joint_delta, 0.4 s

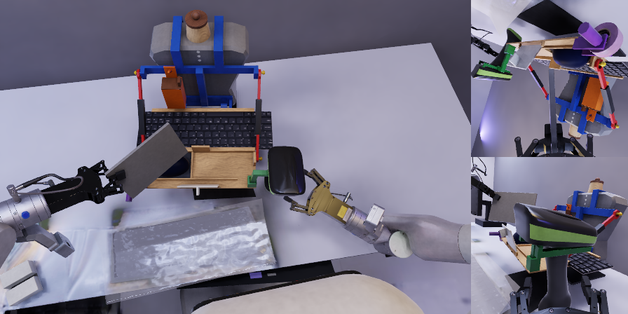R joints 32 65 -103 -93 15 -64 -36, 319 -164 121, 66 73 17, 71 -68 16, 68. L joints -49 88 68 -105 98 -9 46, 394 210 234, 35 -87 -35, 83 46 -31, 7. Camera 124 29 848, 38 -9 -92, -22 -98 0

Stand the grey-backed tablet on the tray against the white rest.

R500500500500500500500501 L494433494530629606553493
